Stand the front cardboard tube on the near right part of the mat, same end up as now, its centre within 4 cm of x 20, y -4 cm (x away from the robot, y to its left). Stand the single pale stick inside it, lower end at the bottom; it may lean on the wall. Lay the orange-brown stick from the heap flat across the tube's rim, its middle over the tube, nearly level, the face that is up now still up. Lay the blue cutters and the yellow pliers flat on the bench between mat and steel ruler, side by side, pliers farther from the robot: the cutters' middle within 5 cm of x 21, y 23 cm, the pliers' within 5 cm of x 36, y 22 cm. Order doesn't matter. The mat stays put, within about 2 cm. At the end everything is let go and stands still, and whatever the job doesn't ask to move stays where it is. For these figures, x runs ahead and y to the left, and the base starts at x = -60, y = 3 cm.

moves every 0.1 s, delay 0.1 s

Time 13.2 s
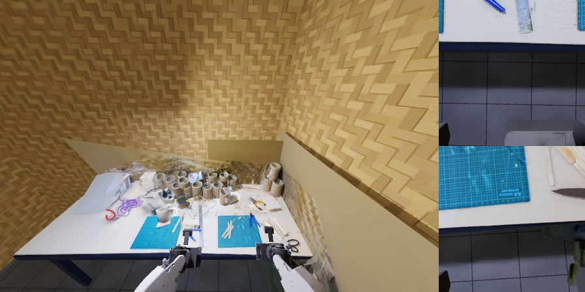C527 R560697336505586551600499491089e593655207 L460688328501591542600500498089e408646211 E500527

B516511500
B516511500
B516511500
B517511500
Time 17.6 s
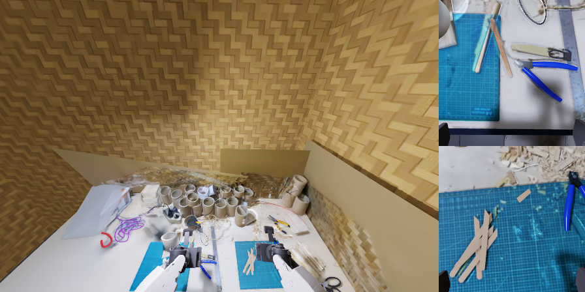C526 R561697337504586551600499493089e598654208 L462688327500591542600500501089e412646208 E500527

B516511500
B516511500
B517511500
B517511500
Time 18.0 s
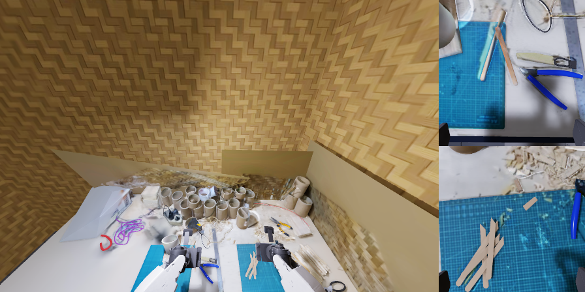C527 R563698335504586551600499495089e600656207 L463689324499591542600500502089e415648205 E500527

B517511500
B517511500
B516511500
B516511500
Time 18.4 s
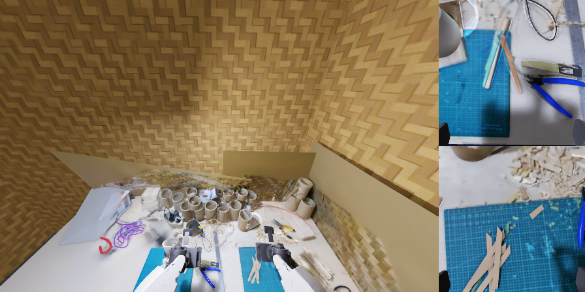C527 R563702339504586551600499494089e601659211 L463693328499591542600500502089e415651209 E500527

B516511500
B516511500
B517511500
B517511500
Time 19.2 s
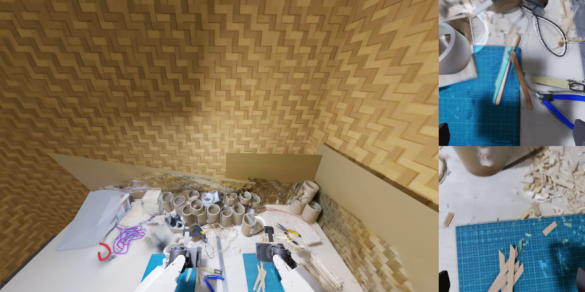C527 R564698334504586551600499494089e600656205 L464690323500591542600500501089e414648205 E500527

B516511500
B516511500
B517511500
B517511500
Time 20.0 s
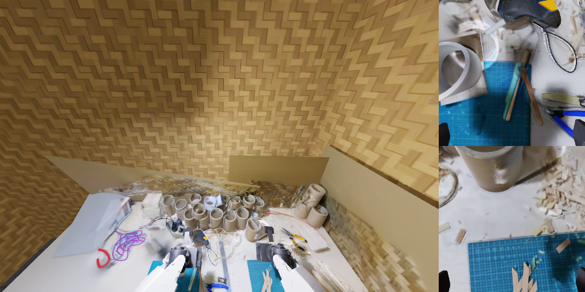C526 R561697336504586551600499493089e597655207 L461689326500591542600500500089e412647208 E500527

B516511500
B516511500
B517511500
B517511500
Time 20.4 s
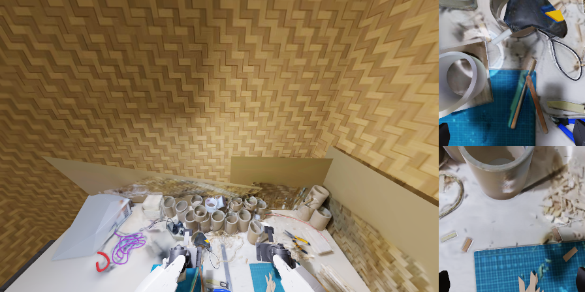C526 R561699336504586551600499494089e597656207 L461690325499591542600500501089e412648207 E500527

B517511500
B516511500
B516511500
B516511500
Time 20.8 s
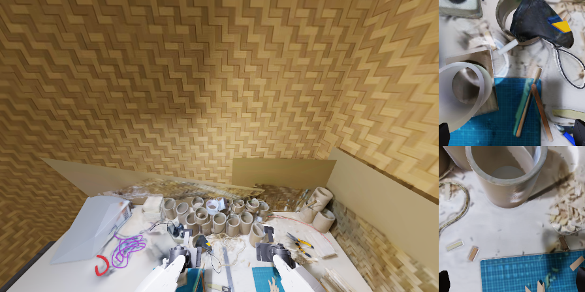C527 R563698334504586551600499494089e600656205 L463690323499591542600500501089e414648204 E500527

B516511500
B517511500
B513509500
B508506500
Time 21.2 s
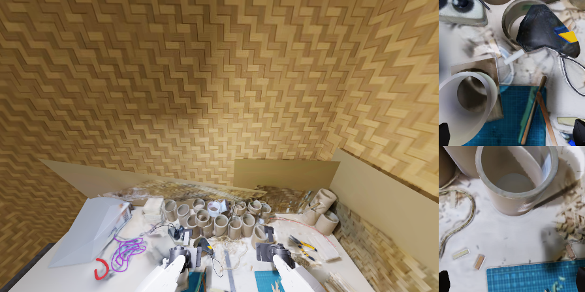C526 R563701339504586551600499493089e598658210 L463692330500591542600500500089e413650211 E500527

B504503500
hold
hold
hold
E325642
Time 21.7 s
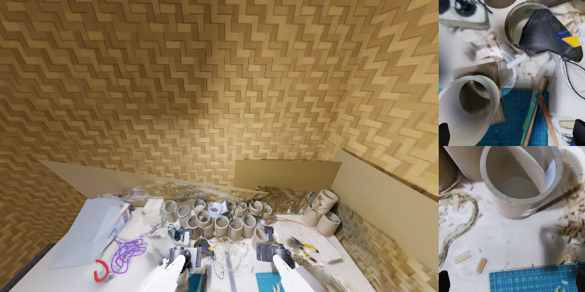C527 R561698336504586551600499493089e597656207 L461690326500591542600500500089e411648208 E496530

E325642
E361596
E434523
E485498
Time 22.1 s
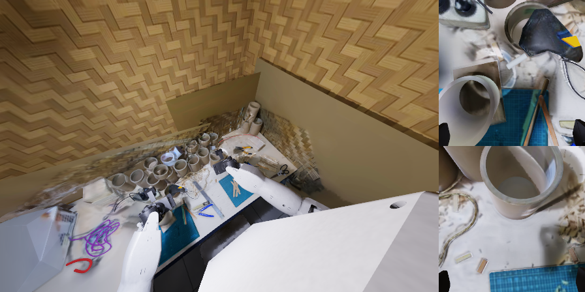C556 R503690342476586545588499548089e603648252 L424682280477591535584500554089e446640153 E468556

hold
hold
R509504510500495499500
R518509521499490498500
R528511531500489496500
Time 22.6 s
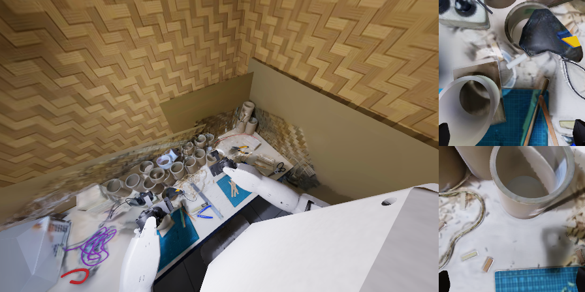C555 R497691340470586540582502557089e604646259 L422682275476591534582500558089e450640150 E465556

R532509538501490495500e544468563
R527509533500488497500e543461567
R524509530499487498500e539458566
R531511538500486496500e537452567
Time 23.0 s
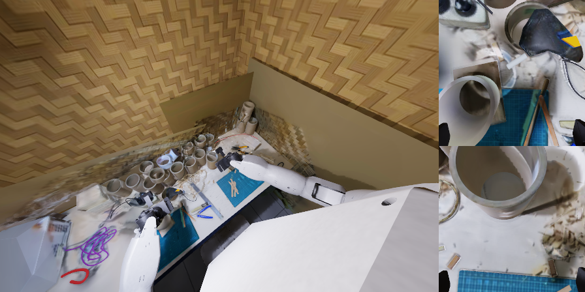C555 R505696349468588535574500567089e616638277 L422682275476591534582500558089e450640150 E465556

R537513545500484495500e534448568
R539512548501484495500e529448563
R539511551501484495500e523449558
R539511552501485495500e516453552
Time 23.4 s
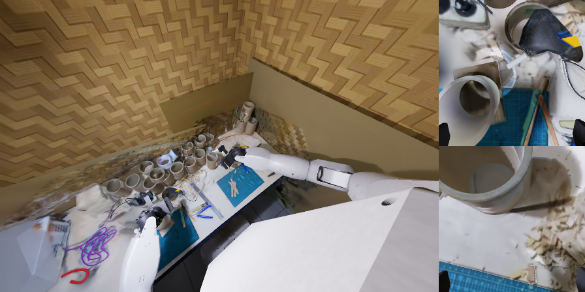C555 R512701357465590527561501579089e624626294 L422682275476591534582500558089e450640150 E465556

R536509552501487496500e509461543
R531506550502489497491e502470533
R525506546502491497491
R520507537501492498500
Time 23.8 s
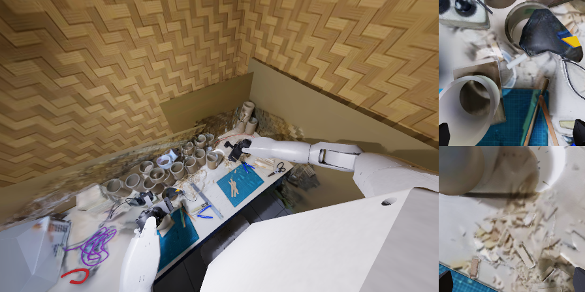C555 R525707372465592519545499589082e627613308 L422682275476591534582500558089e450640150 E465556

R516509533500491499492
R516510533500491499492
R517510535501492498500
R516508536501493498492
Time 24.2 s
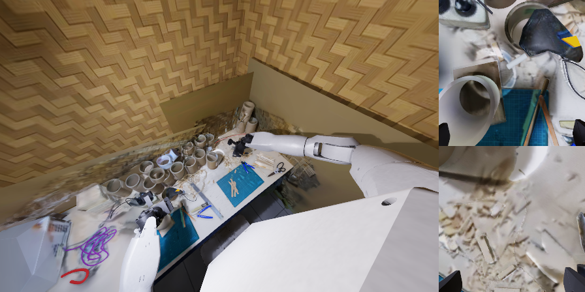C555 R533713383465593512532500595072e624610315 L422682275476591534582500558089e450640150 E465556

R512508534500492499492
R509509529500492499500
R504506519501495500500
R503504516501496500492
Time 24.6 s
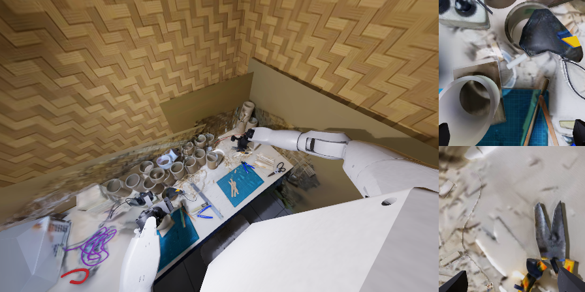C555 R540717395466594509522499597063e618609319 L422682275476591534582500558089e450640150 E465556

R503505513499496500492
R504506514500496499500
R503503513500497500500
R502502511500497500500
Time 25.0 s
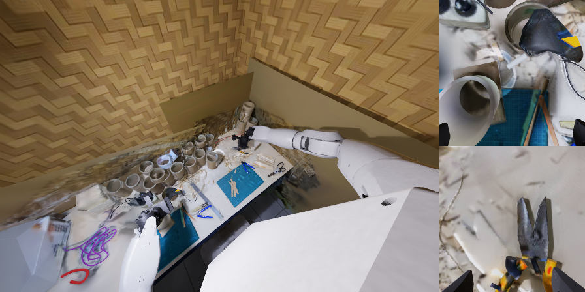C555 R542720400466594506517500599055e613610321 L422682275476591534582500558089e450640150 E465556

R501502509
R500502507500498500500
R500502505
R501502506500498499500
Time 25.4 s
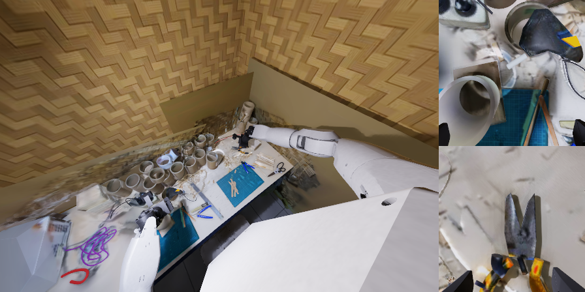C555 R543721403466594505514500599055e610610323 L422682275476591534582500558089e450640150 E465556

R500502505
R498500504
R497499501
R498499500
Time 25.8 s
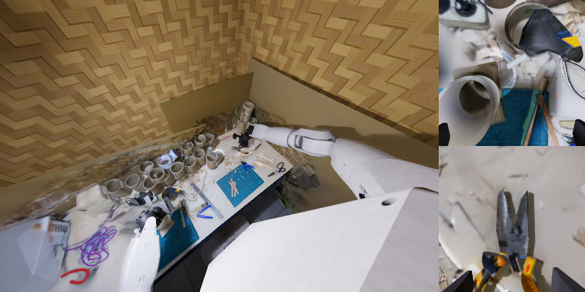C555 R544722404467594504513500599055e607611323 L422682275476591534582500558089e450640150 E465556

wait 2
R496501500
R494502501
R493503501
R492503501
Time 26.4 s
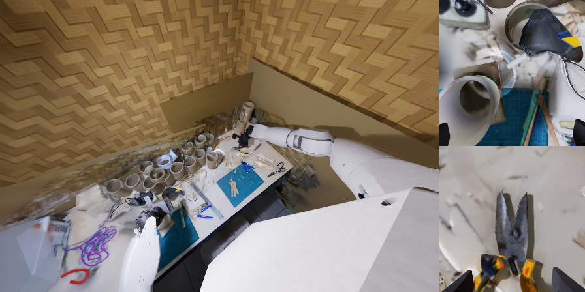C555 R543723405467594504513500599055e606611323 L422682275476591534582500558089e450640150 E465556

R492503501500501501500
R493502502
R494502501
R493502502500501500500
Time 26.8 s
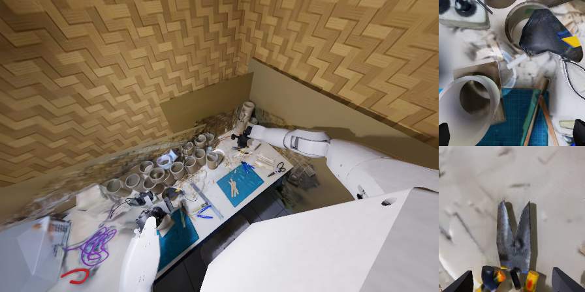C555 R541724405467594504513501599055e603613323 L422682275476591534582500558089e450640150 E465556

R493501503
R493502502
R493504502501501500500
R494504501
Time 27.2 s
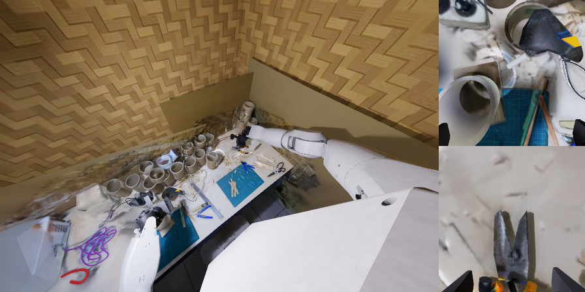C555 R539725406467594504514501599055e600614323 L422682275476591534582500558089e450640150 E465556

R496505500
R498506500
R499505501
R498505501
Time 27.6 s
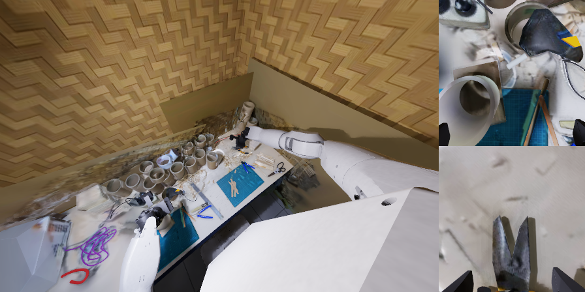C555 R538728405467594505515500599055e598615323 L422682275476591534582500558089e450640150 E465556

R497505501
R498505501
R498505500
R498506500
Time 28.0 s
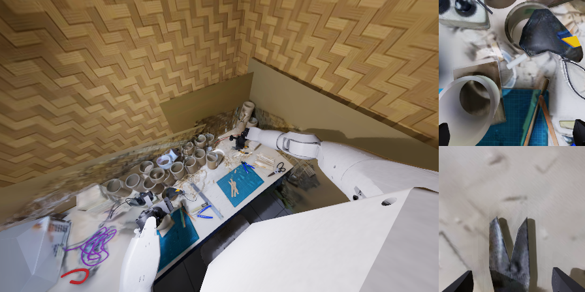C555 R538730406467594505515500599055e595616323 L422682275476591534582500558089e450640150 E465556

R499504500
R498504500
R499504500
R499505500
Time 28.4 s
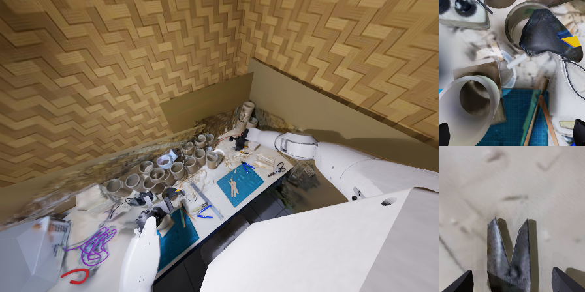C555 R538732406467594505515500599055e592617323 L422682275476591534582500558089e450640150 E465556

R498506499
R498506500
R497506500
R497505500
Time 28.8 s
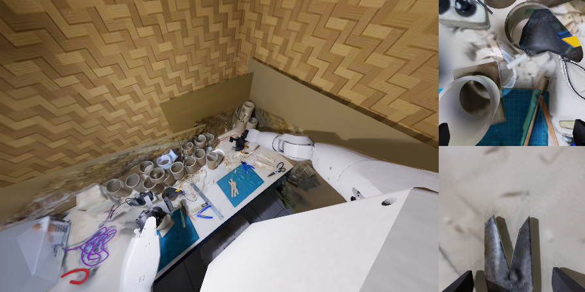C555 R538735406467594505515500599055e589618322 L422682275476591534582500558089e450640150 E465556

R497505500
R497508499
R500500500500500500500
R500500500
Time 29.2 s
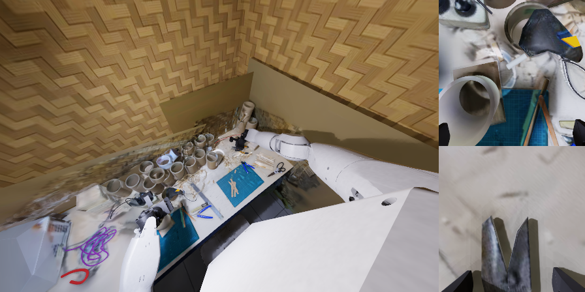C555 R538735406466594504515502599056e586619322 L422682275476591534582500558089e450640150 E465556

R502501499
R502502498
R503500498499500500460
R503498499499500500460
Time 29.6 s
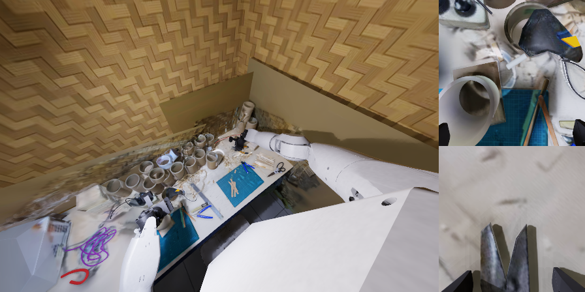C555 R537735406466594504514501599048e586619322 L422682275476591534582500558089e450640150 E465556

R503498500499500500460
R502499500500500500470
R502500500500501500470
R503500500500501499470
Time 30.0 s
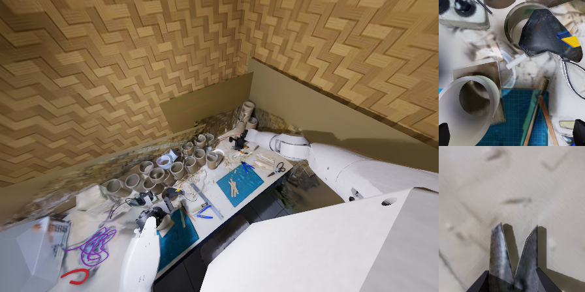C555 R537735406465594503514502599031e586619322 L422682275476591534582500558089e450640150 E465556

R503500500
R503499500
R503499501
R503500501
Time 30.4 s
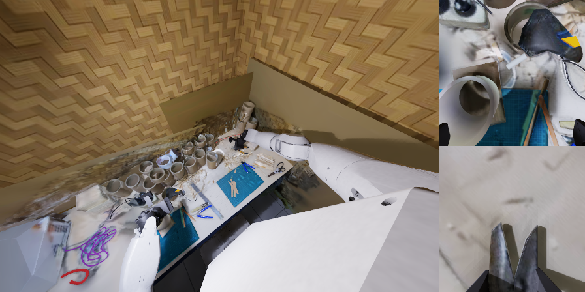C555 R537735406466594503514502599031e586619322 L422682275476591534582500558089e450640150 E465556

hold
hold
R497490494
R495481489500502500490
R496471483500502501490
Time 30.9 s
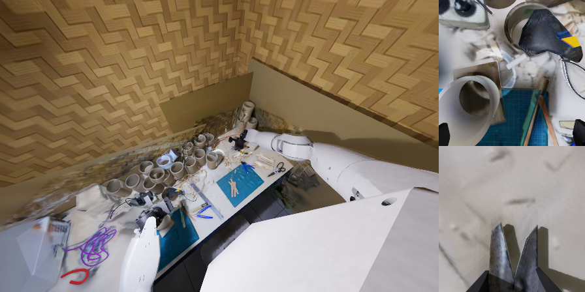C555 R536734404467594503515502599031e590618322 L422682275476591534582500558089e450640150 E465556

R502476488
R501484481500505500490
R494490472500509499490
R485492461499508501490
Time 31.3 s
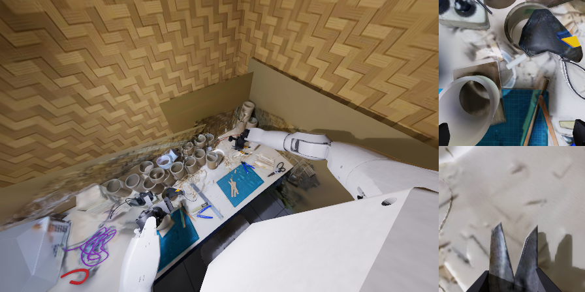C555 R535725399468594508523499597031e606615320 L422682275476591534582500558089e450640150 E465556

R486498458499507501490
R487501459499508500490
R487501459499508500490
R488500462499508500490
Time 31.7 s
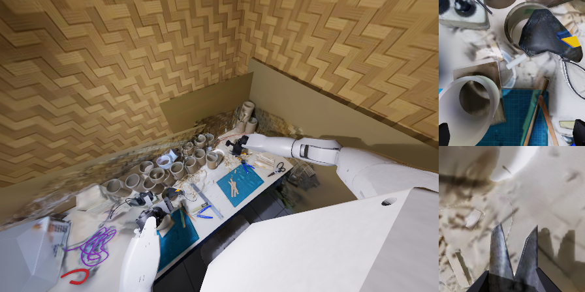C555 R529724384468594512535500594031e614617314 L422682275476591534582500558089e450640150 E465556

R487500462499508501490
R486500462499509501490e508515476
R483500460499509501490
R478503456498508501490
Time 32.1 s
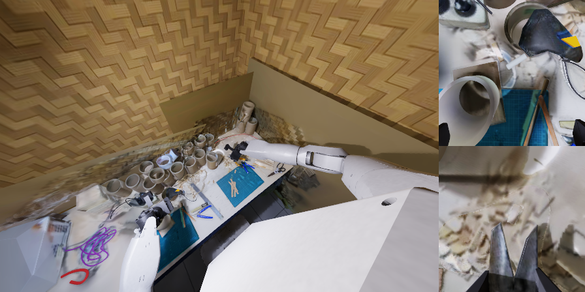C555 R526722373471594518548498588031e619621306 L422682275476591534582500558089e450640150 E465556

R477504454498508501490
R476503457498509501490
R475500461498509502490
R474501461498509501490e491516479
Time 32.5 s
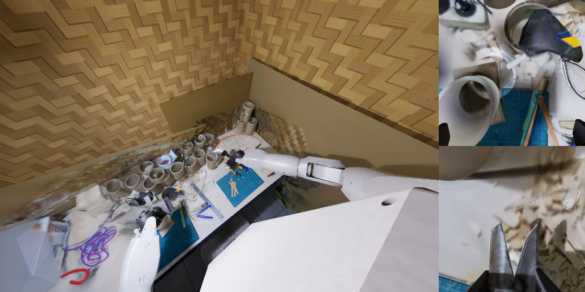C555 R519724358474594521559498581031e618629296 L422682275476591534582500558089e450640150 E465556

R471500463499509501490e488514483
R469498468500507502490
R467497471500507503490
R467498470499508502490
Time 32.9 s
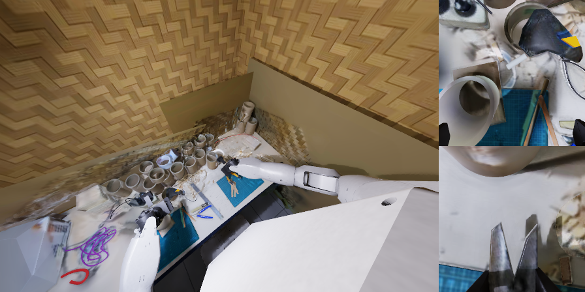C555 R510724346477594524569498573031e613635288 L422682275476591534582500558089e450640150 E465556

R465500469499509502490e477515483
R463501468499508502490e475514485
R463499473499507502490
R462495481501509502490
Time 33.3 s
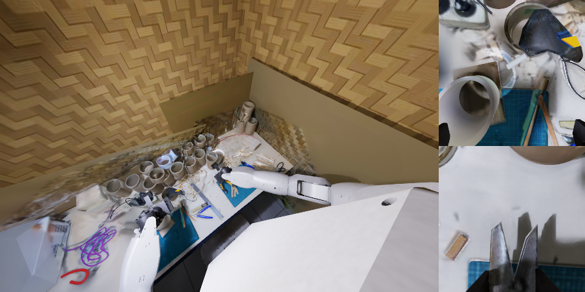C555 R500726334481595526577498564031e605641280 L422682275476591534582500558089e450640150 E465556

R462497478500510502490
R474499481498505502490
R479506483498503502490
R485512490500504501490
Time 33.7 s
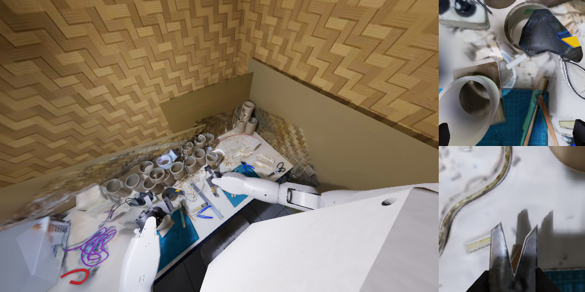C555 R487725327481594528583500556031e594647273 L422682275476591534582500558089e450640150 E465556

R487513493501505500490
R484508490500503501490
R483503490500502501490
R489504496
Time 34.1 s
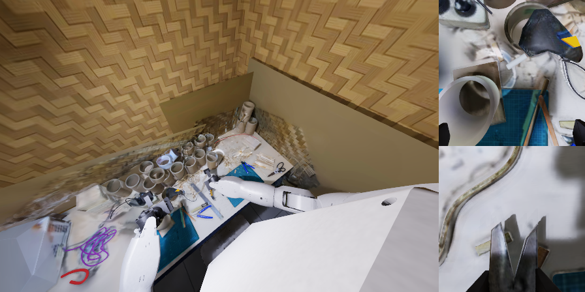C555 R485731324484594529586499552031e590648270 L422682275476591534582500558089e450640150 E465556

R494504501
R496503503
R496502503
R496502503
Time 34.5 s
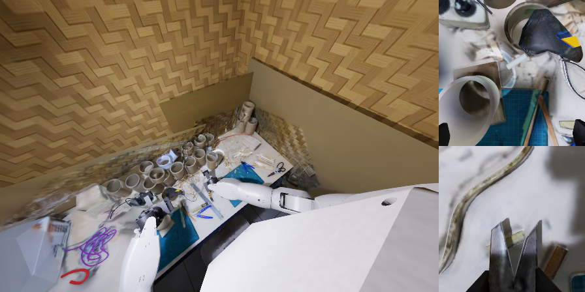C555 R484734323485594529586498551031e587649268 L422682275476591534582500558089e450640150 E465556

R496503502e494501494
R496503502e494502493
R496502499500500501514
R497500499500500501514
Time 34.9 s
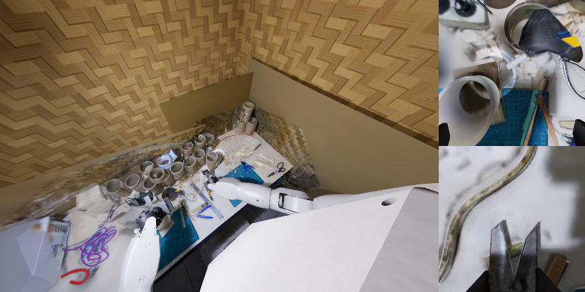C555 R483735325484594530586499551031e586649268 L422682275476591534582500558089e450640150 E465556

R497499500500500501513
R497499499
R497499499
R498499499
